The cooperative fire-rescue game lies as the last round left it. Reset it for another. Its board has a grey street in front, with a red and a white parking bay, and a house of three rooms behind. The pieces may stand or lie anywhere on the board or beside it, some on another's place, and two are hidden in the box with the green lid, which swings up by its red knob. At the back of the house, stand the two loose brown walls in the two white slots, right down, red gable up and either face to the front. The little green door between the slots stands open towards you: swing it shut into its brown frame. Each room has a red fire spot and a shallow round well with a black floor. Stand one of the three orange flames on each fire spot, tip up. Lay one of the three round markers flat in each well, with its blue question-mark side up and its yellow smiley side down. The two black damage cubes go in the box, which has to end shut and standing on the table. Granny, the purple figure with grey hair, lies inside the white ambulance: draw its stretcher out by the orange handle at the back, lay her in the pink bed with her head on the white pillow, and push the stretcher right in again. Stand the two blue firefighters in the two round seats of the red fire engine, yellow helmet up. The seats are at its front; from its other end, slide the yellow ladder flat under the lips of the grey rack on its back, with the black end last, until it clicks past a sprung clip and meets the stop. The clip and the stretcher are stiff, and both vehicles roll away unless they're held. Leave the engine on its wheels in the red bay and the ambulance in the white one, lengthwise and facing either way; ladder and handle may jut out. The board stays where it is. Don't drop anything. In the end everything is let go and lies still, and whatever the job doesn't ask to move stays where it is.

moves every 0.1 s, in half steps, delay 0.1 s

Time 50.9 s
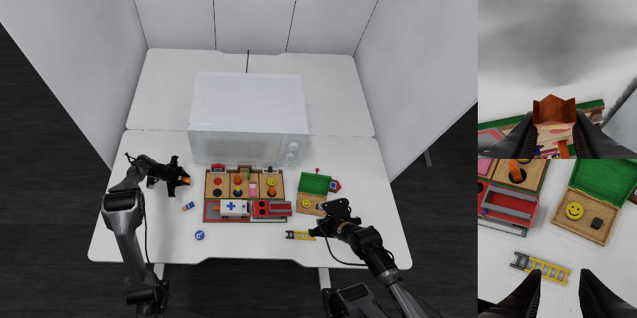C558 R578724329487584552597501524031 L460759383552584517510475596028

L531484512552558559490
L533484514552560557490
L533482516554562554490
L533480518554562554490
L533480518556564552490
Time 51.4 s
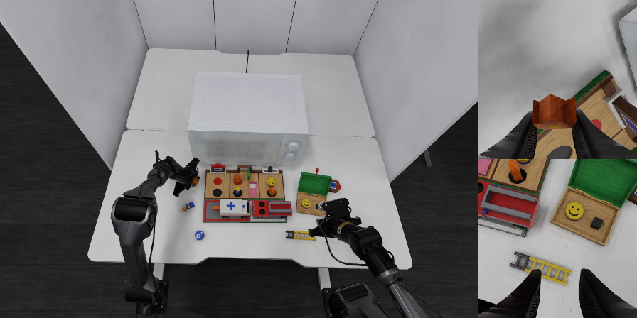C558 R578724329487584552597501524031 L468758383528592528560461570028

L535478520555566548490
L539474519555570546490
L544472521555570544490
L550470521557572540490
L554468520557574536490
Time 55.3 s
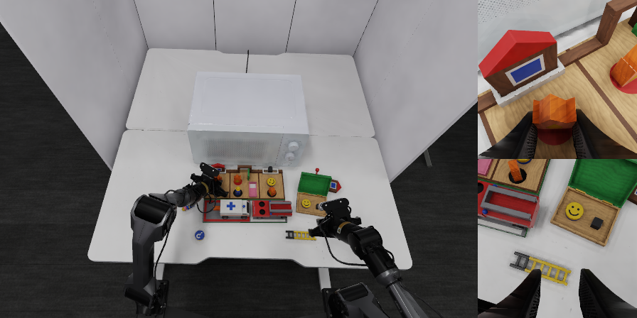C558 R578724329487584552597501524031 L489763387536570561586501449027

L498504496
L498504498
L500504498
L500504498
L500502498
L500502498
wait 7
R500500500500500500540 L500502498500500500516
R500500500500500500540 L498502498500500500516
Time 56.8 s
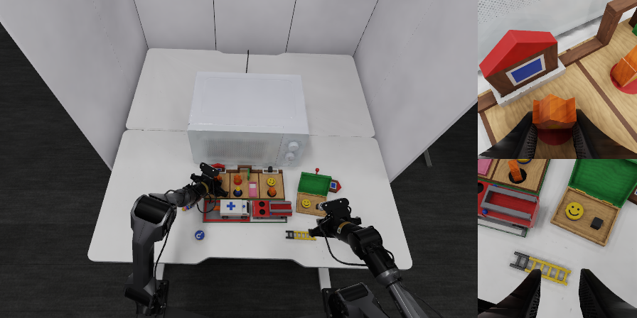C558 R578724329487584552597501524046 L489764387536571561586500449032

R500500500500500500525 L500500500500500500510
R500500500500500500506 L502494504
L502492504
L502492504
L502494504
L502494504
L502494504
R482506507494490498500 L498478496504500500500
R465510512490480497500 L493462488506500498500
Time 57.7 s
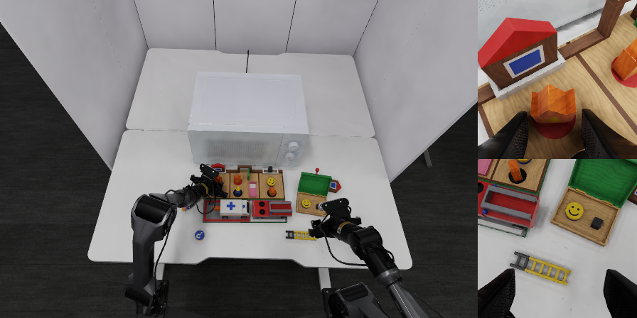C558 R578724329487584552597500524070 L488764386536571561586501449042

R432518525484460495500 L477436463504496502500
R406532533477444492500 L466420442502494506500
R383540542477426492500 L444422412493490515500
R369546547479414491500 L426430391483486521500
R359546548488406499500 L415440376473484522500
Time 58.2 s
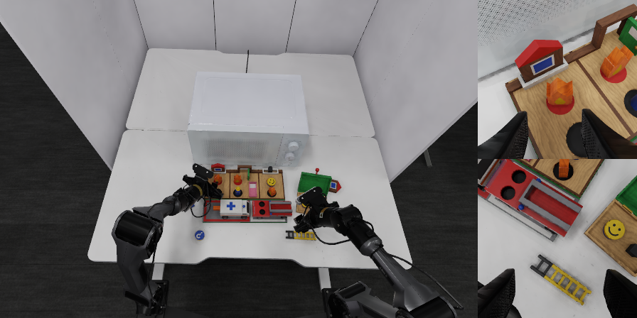C558 R559730337475592531579501561070 L481747375529571564588505453042

R357544548494404504500 L409442372467482522500
R359544546503408510500 L415446370467482514500
R359542548507412514500 L415446370466478508500
R373540543511424515500 L422452381472480502500
R384536538513436515500 L428458391478480498500
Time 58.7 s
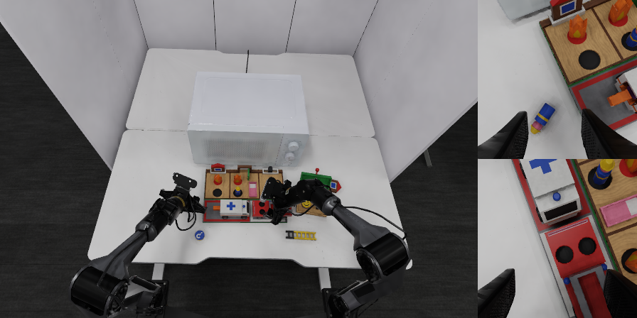C558 R531740349456589510527502596070 L464731351515584553593506465042

R408536526509452511500 L442468410486484495500
R423538519505462510500 L450474421492486495500
R449538512500476506500 L464482440496490496500
R466536504496484502500 L473488454500492496500
R480522499496492500500 L482496471
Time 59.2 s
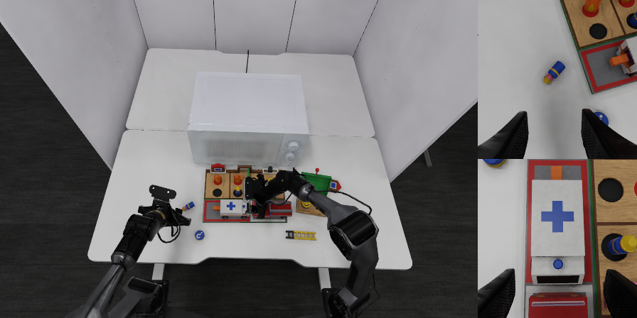C558 R517747354450587502502499600070 L454723337514584552596501474042

R488512497 L491504483
R494504494 L495508488
R496504494 L495508490
R498504494 L495508492
R498504494 L497508492
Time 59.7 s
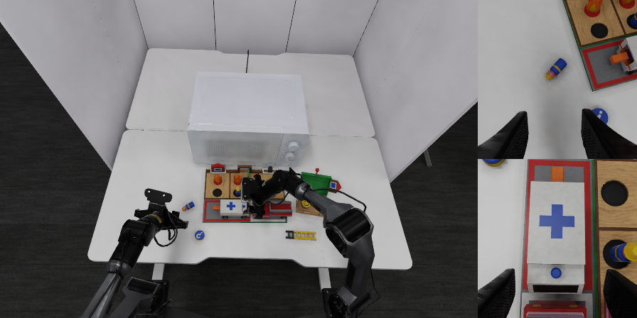C558 R516748354450587502501499600070 L453723335514584553597500475042

R498502496 L498506494
R498502496 L498504496
hold
hold
hold
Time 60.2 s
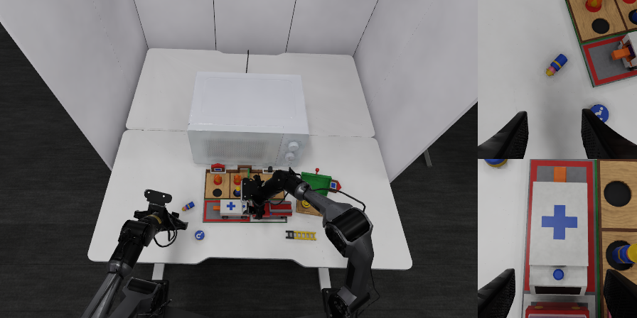C558 R516749353450586500501500600070 L453724335513585552597500475042

hold
R496514500
R492526501
R486540501
R484550503
R486546505
R490542505
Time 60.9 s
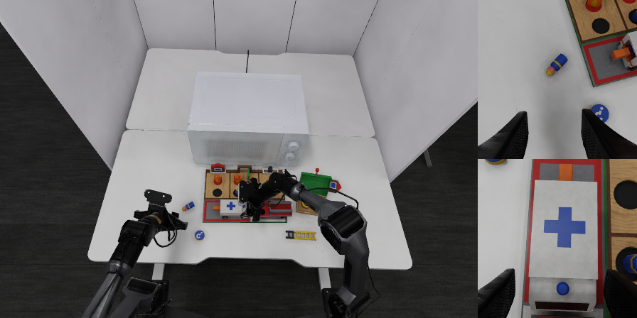C558 R513755353450586498499502600070 L453724335513585552597500475042

R496526502
R500516502
R504508502
R504508502
R504508502
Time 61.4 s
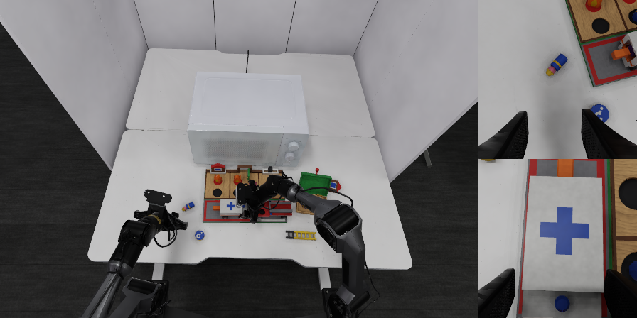C558 R512758353449586499499501600070 L453724335513585552597500475042

R504508502
R504506502
hold
hold
hold
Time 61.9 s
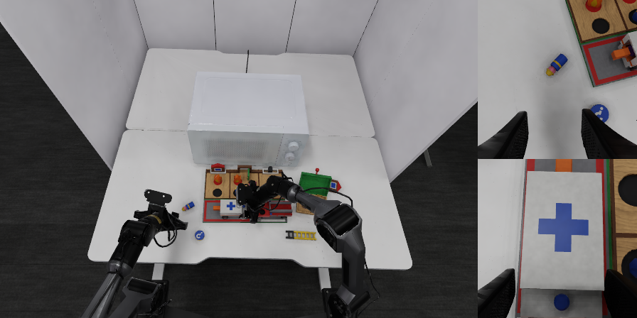C558 R512759353450586500500501600070 L453724335513585552597500475042

hold
R500500500500500500471 L500500500500500500489
R500500500500500500471 L500500500500500500489
R500500500500500500484 L500500500500500500494
R502500500500500500489
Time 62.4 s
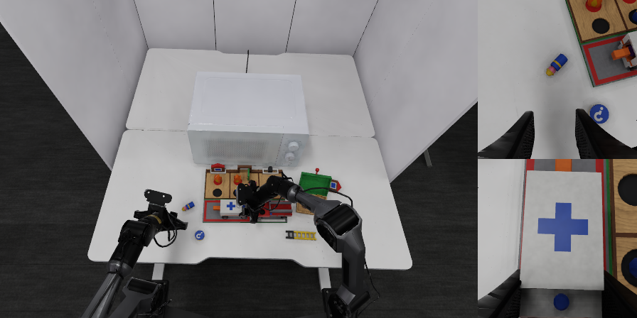C558 R512759353450586500500501600054 L453724335513585552597500475032

R502500500500500500489
R500500500500500500489
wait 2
R500484500502500502490
R502470500506500504490
R501444492511500507490
R501418488515498509490
R500414466517494513490 L516510497496510502500
R498422444517488513490 L530518494494520504500
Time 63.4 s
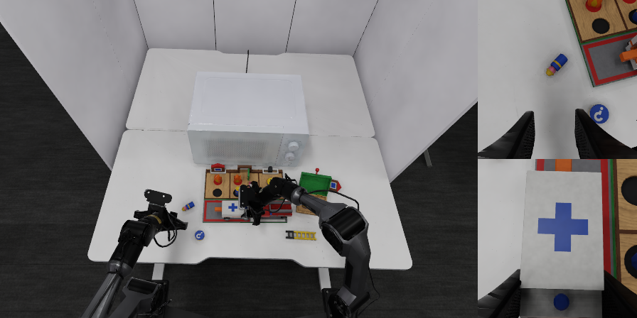C558 R514752349448586502499497600054 L453724335514585552597500474031

R502454414513480509490 L555536486490544507500
R505476397511476507490 L577550481489562509500
R502502414504480504490 L591560480491578509500
R500520436498486500490 L597562481495586508500
R494530470496494498490 L599560481500590506500
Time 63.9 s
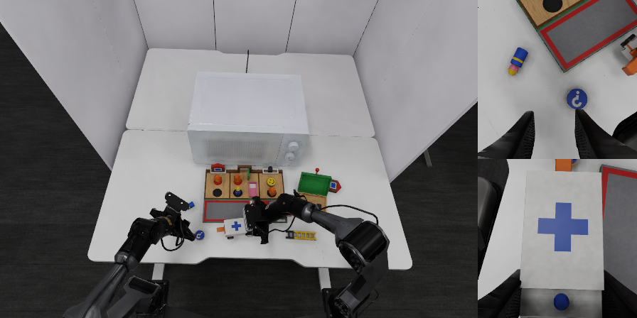C558 R517752330448585496484495599054 L467733330528589536577501436031

R491536491494498496490 L601560481502590506500
R492532501494500496490 L593558481504582506500
R492524503494500496490 L587556482504574506500
R488506507 L571554487500558504500
R487492509 L558552494498546504500
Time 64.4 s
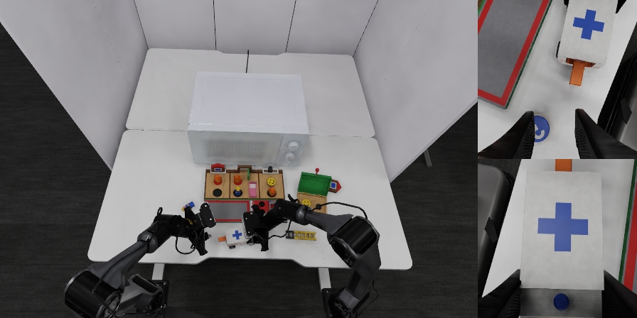C558 R518761327452587491483501599054 L485746325539591514530502405031

R487484511 L542542503496530504500
R489486509 L530534506496518504500
R489486509 L521518507498508502500
R489486509 L513508507
R490486507 L511500507
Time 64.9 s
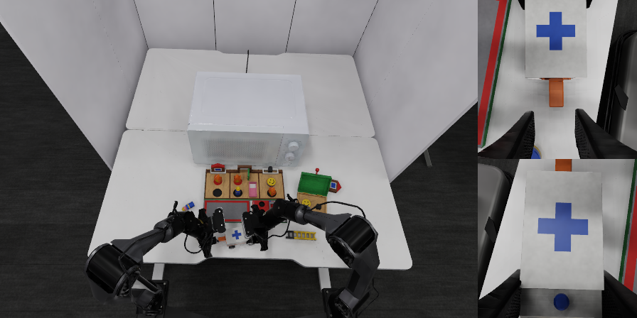C558 R517761328452587491483501599054 L490753324538592506517499401031

R492490503 L509500507
R496492500 L509500507
R498494498 L508500505
R500496498 L506498504
L502500504
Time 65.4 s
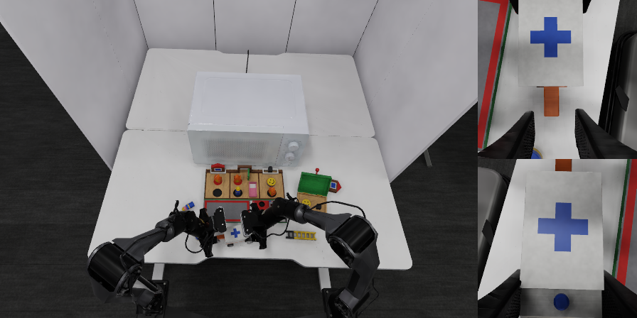C558 R516760329451587491484500599054 L491753325538592506517500401031

L500500502
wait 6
R500506500500500502490
R500512502
R502518502
R504524502
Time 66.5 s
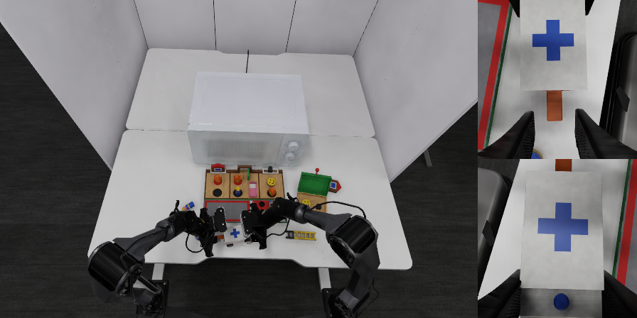C558 R515759329450586491482499598054 L491753325538592506517500401031

R504524502
R506520502
R506518502
R508516501
R508516501
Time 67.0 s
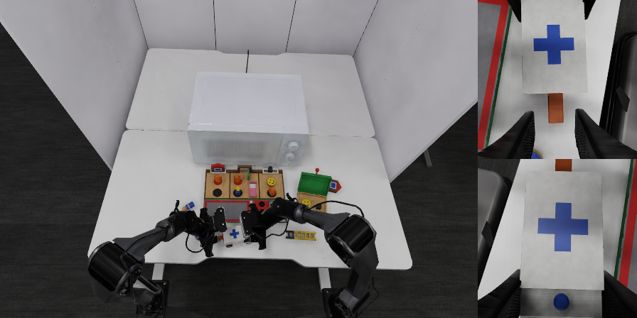C558 R515760329449586491481499598054 L491753325538592506517500401031

R508516501
R506512502
R504506502
R504506502
R502506500
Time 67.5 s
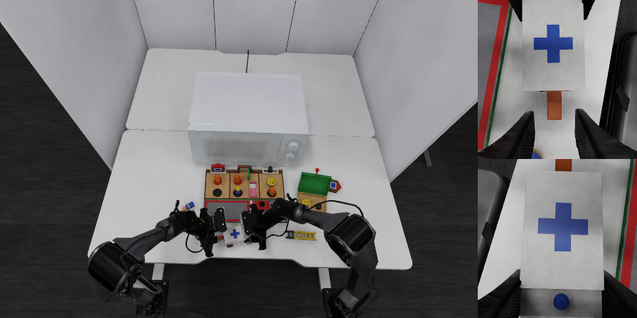C558 R515761329449586491483500599054 L491753325538592506517500401031

R502506500
R502506498
R502506498
R502506498
R502504498
R502504498
R502504498
R502504498
R502504498
R502504498
R502504500
R502504500
hold
L504514502500502502500
L506528504
L508542505
L512552503
L510548497
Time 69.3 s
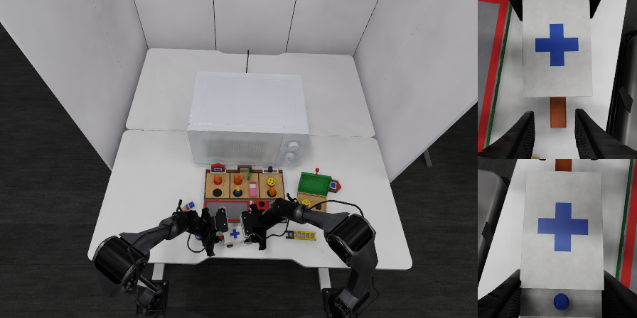C558 R515761329449586491483500599054 L492758326538592507516501401031

L506542494
L499528492
L497516492
L495510490
L495510490
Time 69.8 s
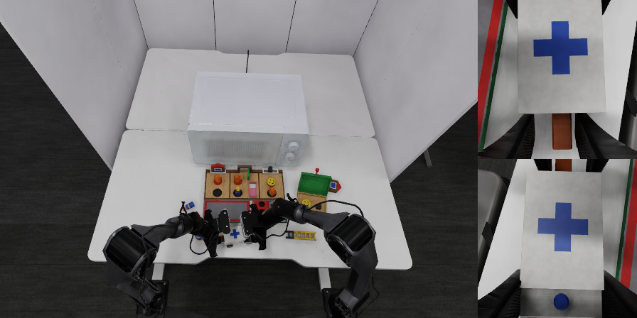C558 R515761329449586491483500599054 L494762327538592508516502401031

L495510490
L495508490
L495506492
L498504494
L498502496
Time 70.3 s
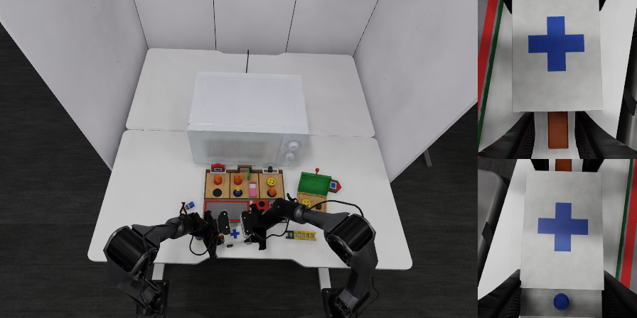C558 R515761329449586491483500599054 L493763326538592507516501401031

hold
hold
hold
L500500500500502500476
L500500500500502500476
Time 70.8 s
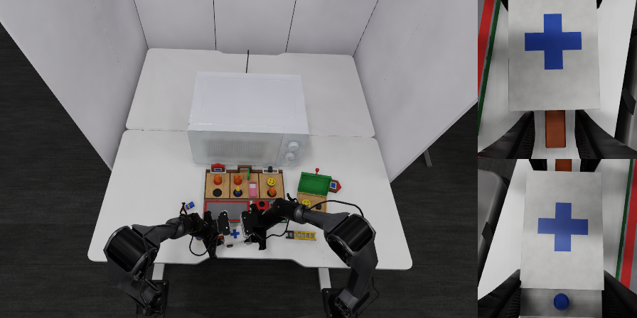C558 R515761329449586491483500599054 L493763326538592506516500401018

L500500500500502500490
L500500502500500500494
L500500502500500500494
L500500502500500500494
hold
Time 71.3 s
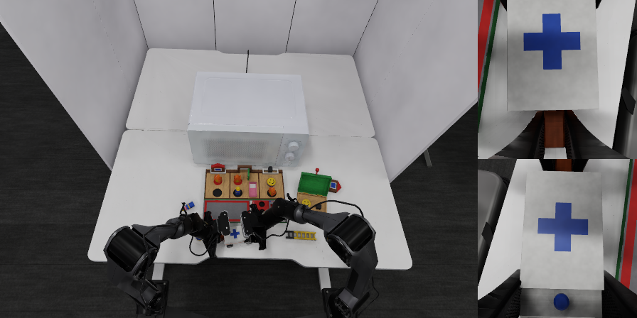C558 R515761329449586491483500599054 L493763326538592506516500401014

hold
L484500497
L468502494
L451502491
L439502488
L435502488
L435502488
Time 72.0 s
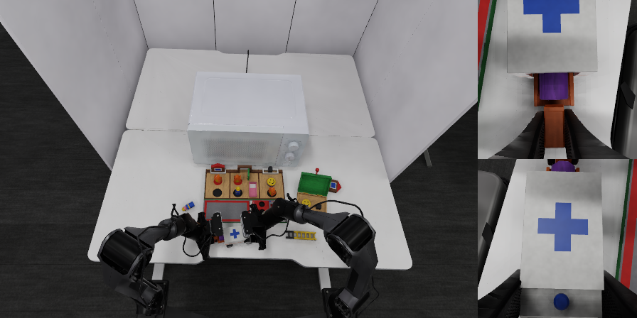C558 R515761329449586491484501599054 L485763324538592506515500401014

L443502490
R502502498 L451502489
R502502498 L469502492
R502502498 L482500495
L490500497
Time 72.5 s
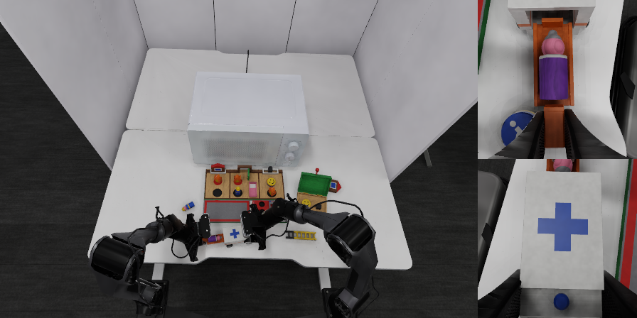C558 R515761329449586491484501599054 L477763323538592506515500401014

L492500497
L494500498
L494500498
L494500498
L496500498
hold
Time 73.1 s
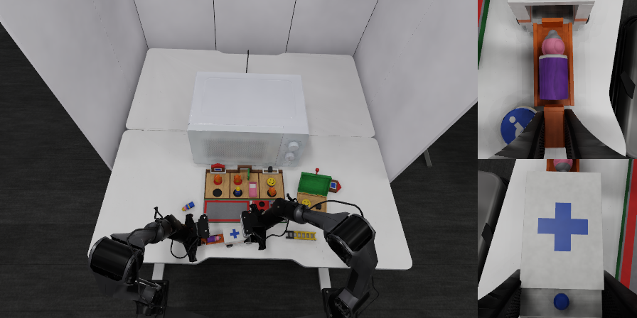C558 R515761329449586491484500599054 L477763323538592506515500401014

hold
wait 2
L500500500500502500525
L500500500500502500525
L500500500500502500516
L504498502
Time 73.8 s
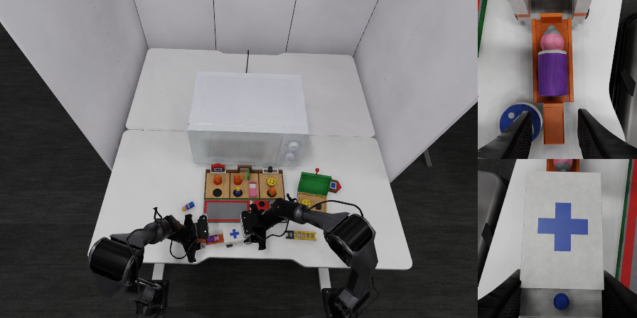C558 R515761329449586491484500599054 L476763323537593506515501401037

L504498502
L504498502
L504498502
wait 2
L500484500
L496470500500498500500
L500448500498498504500
L504434500497498508500
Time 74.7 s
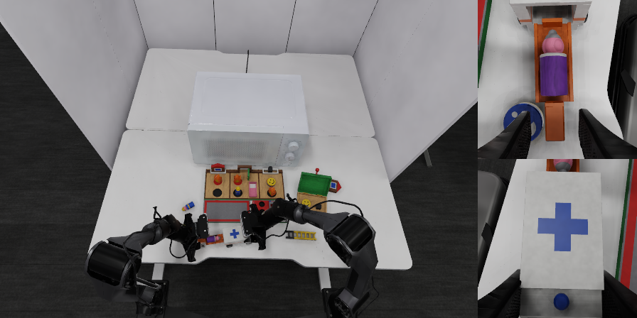C558 R515761329449586491484500599054 L476759323537593507515501401037

L518434501497498512500
L530442500497498514500
L538458501497496514500
L538472503497496514500
L530494504499496510500
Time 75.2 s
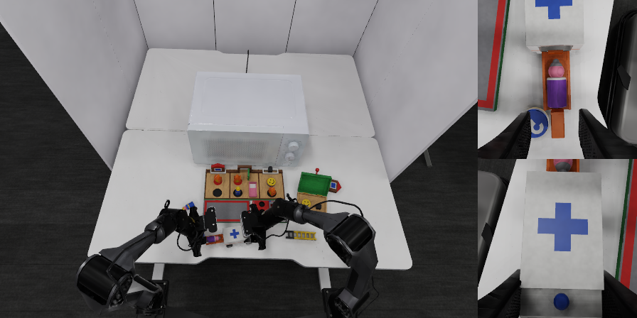C558 R515761329449586491484500599054 L482748324529596506515502401037

L522514502496498506500
L512516499
L508508501
L506502506
L507500508
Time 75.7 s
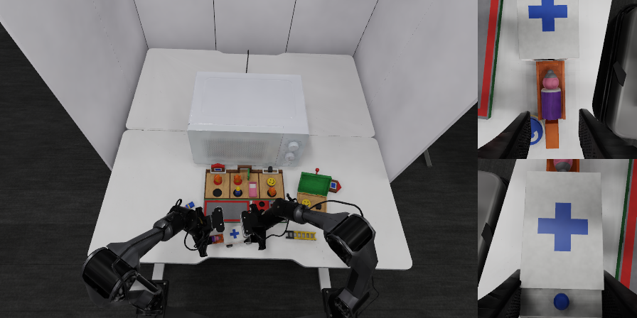C558 R515761329449586491484500599054 L484750323525597503515499401037

L507500508
L507500508
L504500506
hold
hold
hold
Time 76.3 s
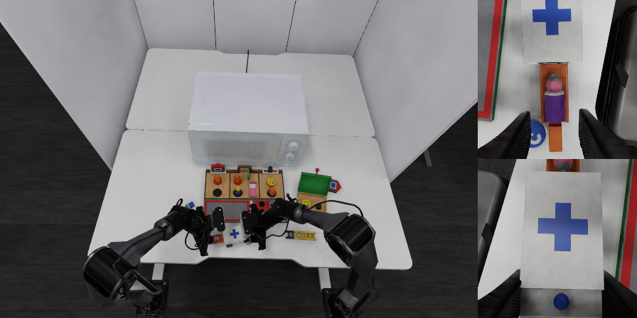C558 R515761329449586491484500599054 L485750324526597504515500401037

hold
L502514500
L504528500502500502500
L506542500
L506554496
L504550494
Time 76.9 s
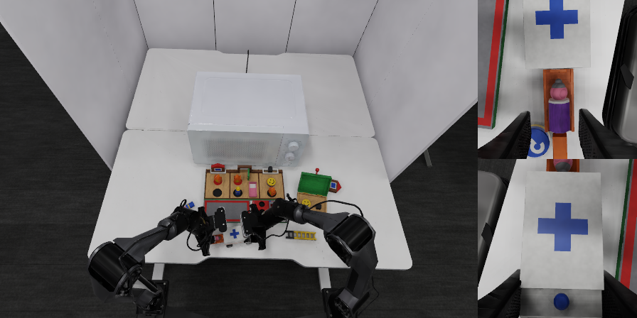C558 R515761329449586491484500599054 L486755325525597506516502401037

L504542494
L500524494
L497514492
L495508492
L495506490
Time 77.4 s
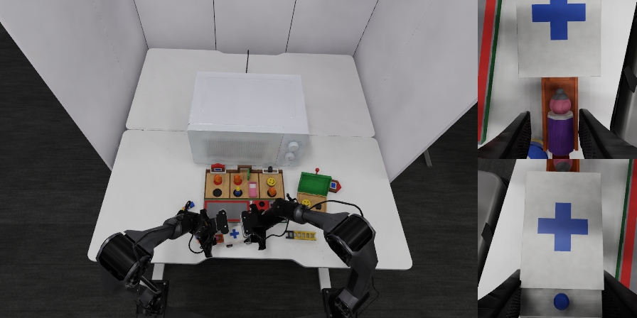C558 R515761329449586491484500599054 L487760326525597506516502401037

L495506490
L495506490
L495504492
L498502494
hold
hold
